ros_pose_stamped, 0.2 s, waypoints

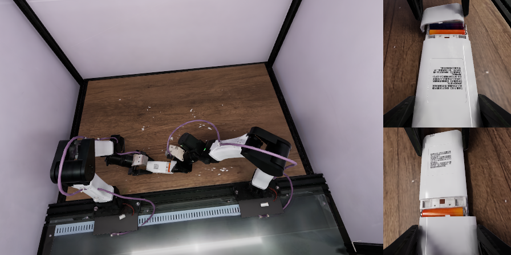R 150 44 32, -1 69 -73, 97 -18 -18, 53. L 162 160 14, -14 -82 -56, -98 17 0, 53. Camera -145 -25 921, 48 -3 -88, -11 -99 -2
right_pose: {position: {x: 0.1497, y: 0.0439, z: 0.0317}, orientation: {x: -0.736, y: -0.567, z: -0.221, w: 0.296}}
right_gripper: {position: 0.0526}
left_pose: {position: {x: 0.1619, y: 0.1603, z: 0.0143}, orientation: {x: 0.568, y: -0.677, z: 0.301, w: 0.359}}
left_gripper: {position: 0.0532}

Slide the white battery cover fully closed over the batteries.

right_pose: {position: {x: 0.1426, y: 0.0427, z: 0.0307}, orientation: {x: -0.737, y: -0.569, z: -0.221, w: 0.292}}
right_gripper: {position: 0.0399}
left_pose: {position: {x: 0.1636, y: 0.1622, z: 0.0105}, orientation: {x: 0.572, y: -0.681, z: 0.294, w: 0.351}}
left_gripper: {position: 0.0118}
